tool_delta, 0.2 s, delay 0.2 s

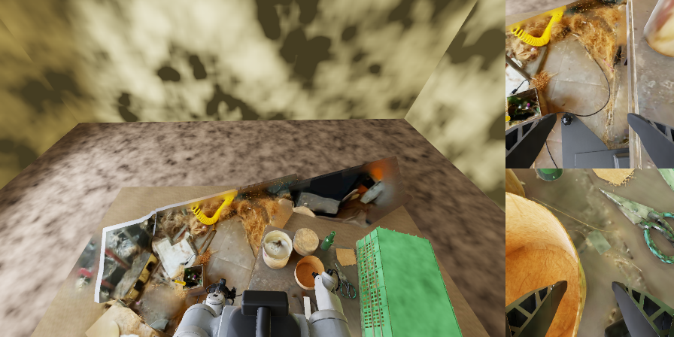R 421 1362 339, 25 92 30, 75 1 -66, 55. L -173 1278 294, 11 83 54, 98 0 -20, 82. Camera 1444, -1 71 70, 100 1 0

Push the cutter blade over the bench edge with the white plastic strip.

R495509418505506490501
